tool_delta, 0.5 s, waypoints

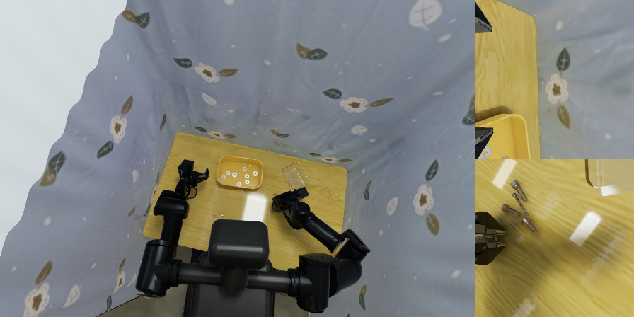R 219 1405 229, -15 99 -7, 40 0 -92, 10. L -182 1259 409, 22 58 79, 97 -1 -26, 107. Camera 1420, 1 94 34, 100 -2 0

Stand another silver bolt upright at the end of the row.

R499500486500500499491
